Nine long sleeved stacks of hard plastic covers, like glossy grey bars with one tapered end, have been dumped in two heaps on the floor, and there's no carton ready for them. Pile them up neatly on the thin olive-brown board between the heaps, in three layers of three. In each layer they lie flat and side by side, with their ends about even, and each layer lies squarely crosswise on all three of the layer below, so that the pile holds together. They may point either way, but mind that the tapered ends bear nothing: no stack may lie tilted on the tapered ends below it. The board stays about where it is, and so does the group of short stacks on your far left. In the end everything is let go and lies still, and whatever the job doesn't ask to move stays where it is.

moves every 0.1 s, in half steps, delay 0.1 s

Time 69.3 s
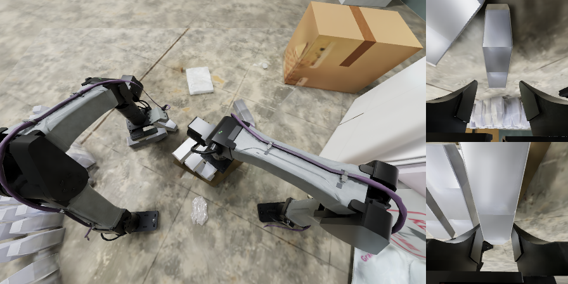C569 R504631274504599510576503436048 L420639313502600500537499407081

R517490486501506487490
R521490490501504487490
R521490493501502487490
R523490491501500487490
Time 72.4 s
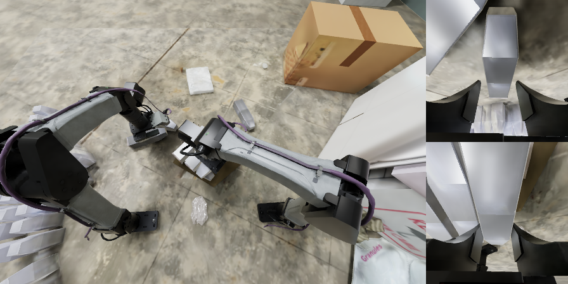C569 R499633275507599510575501434048 L419646314502600502538501407062

R483528506494500503500 L501532496497502500479
R483526506494500503500 L500528497497502500488
R483526506494500503490 L500526494496502501489
R484522504 L500526494496502501489
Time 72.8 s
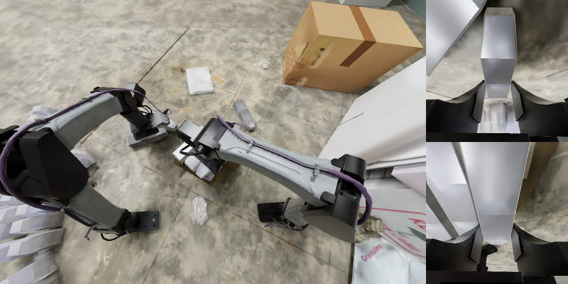C569 R499634275507599509575501434049 L419646313502600502537501407048

R487512504499500504514 L500526492
R492504503500498503507 L500526489494502500490
R501500499 L500512486492502500490
R511502491499500499500 L500498480490502501490
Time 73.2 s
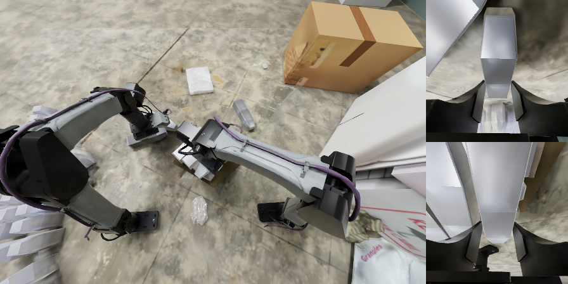C569 R497636275506599508575501434057 L419646313502600502537501407048

R518482487496500496500 L500476480490502501490
R523464486496500493500 L500452477489502500490
R521438487496500493500 L500422477489502500490
R523416489496500493500 L500398483492502500490
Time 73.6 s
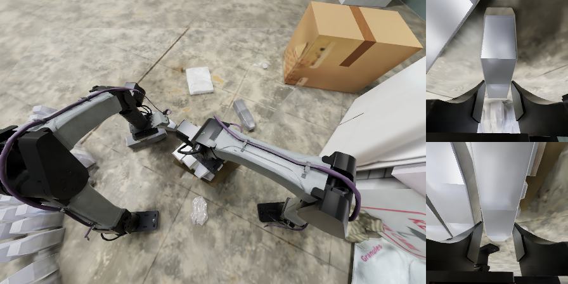C569 R496634275505600508575502434055 L419644312502600499537499407048

R534424511497490494500 L510390482494508500490
R550444529497480494500 L520388474494516500490
R561470529496478490500 L521406470494518500490
R570490541496474490506 L537420466497524500490
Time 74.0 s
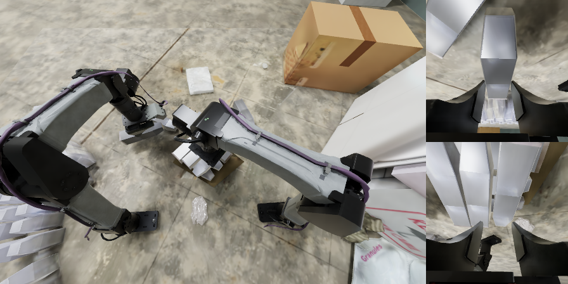C569 R494623279500599511577507436055 L419633314502600499536499407048

R568502545497468492506 L554430466500530500490
R568510556499464493505 L563430467503536500490
R551510539500470494500 L545436477506526500490
R545514542500468494500 L545442477507526499490
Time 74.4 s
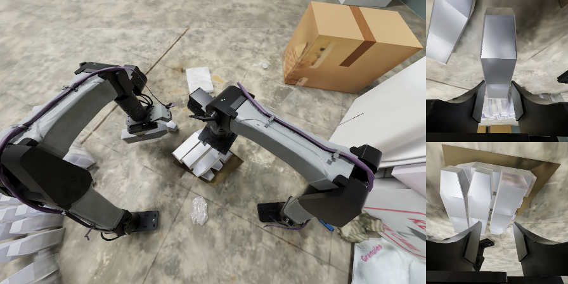C569 R503622288501599511583506445061 L426627311501600496524496403048

R547520546500464494500 L549450473507526499490
R555526561500462494500 L561452467507532499490
R563528573500462494507 L572456461506536497490
R561528575500460494507 L570460454501536499490
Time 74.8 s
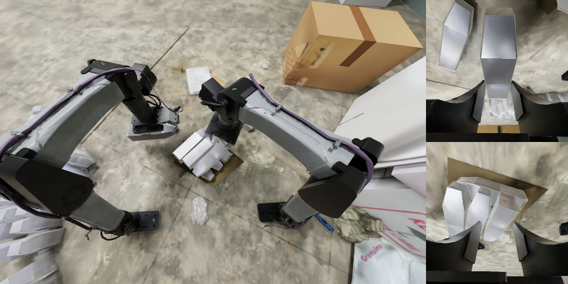C569 R512624298500599512591505458062 L436623310501600499508499400048

R556524572501458496505 L566466453500534500490
R554520570503456497500 L563470453500534500490
R554520570503456497500 L562468452500536500490
R556520572503456497500 L559466452500534500490
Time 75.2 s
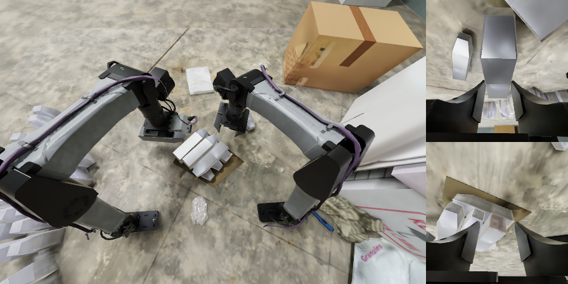C569 R521628310500599513597504474068 L448622306501600499490499401048

R556522572501458496507 L559464452500534500490
R557524570501458496507 L561466453499536499490
R557522568500458497505 L565466454499536499490
R558524566500458497500 L568464457500536497490
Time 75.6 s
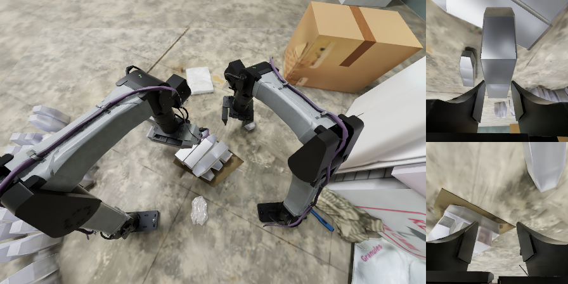C569 R530630322498599514600503492074 L458621301500600499472499404048

R557524568500456497500 L570464460500536497490
R557524562499458496500 L568468463499534499490
R555524558499460496506 L569474464499534499490
R551522548497462494506 L563484467497534500490
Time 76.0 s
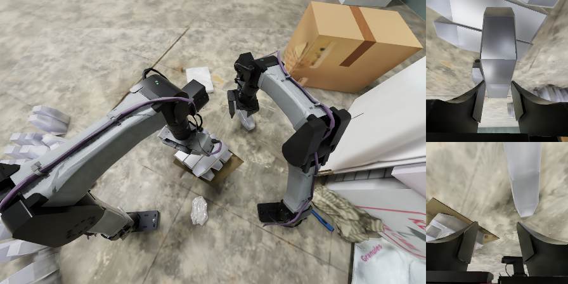C569 R538633336495598517599503510076 L470617297501600501455501411048

R547520535494466494500 L556488469496530501490
R538518518491474494500 L542488474496524501490
R533520507490478496500 L532492479497518500490
R528520500490482496500 L524494479497516500490
